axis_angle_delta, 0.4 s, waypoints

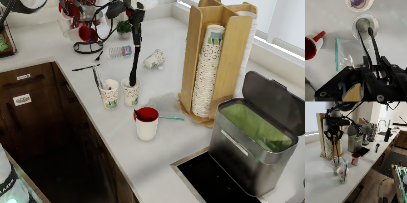R 648 88 283, 2 -3 -100, 72 69 0, 24. Camera -33 -613 749, 59 53 -61, 68 -73 1

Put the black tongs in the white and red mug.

position: -8.8 -14.2 3.5; rotation: 0.56 0.51 0.65 1.3; gripper: 0.0
